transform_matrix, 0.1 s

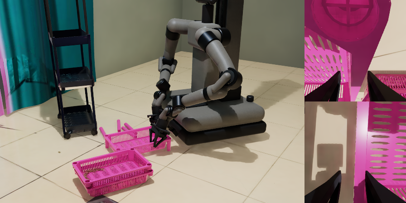R 264 29 60, 0 34 -94, 99 13 4, 32. L 356 176 64, 45 6 -89, -13 99 0, 37. Camera 938 1688 881, -33 -88 -34, -93 36 0
right matrix: -0.134 0.991 -0.002 0.264 0.931 0.126 0.343 0.029 0.341 0.044 -0.939 0.060; gripper: 0.032
left matrix: -0.884 -0.131 0.448 0.356 -0.117 0.991 0.059 0.176 -0.452 -0.001 -0.892 0.064; gripper: 0.037

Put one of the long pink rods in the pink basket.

right matrix: -0.136 0.990 0.025 0.272 0.932 0.119 0.343 0.027 0.337 0.070 -0.939 0.063; gripper: 0.034
left matrix: -0.884 -0.133 0.449 0.358 -0.119 0.991 0.058 0.176 -0.453 -0.002 -0.892 0.065; gripper: 0.038
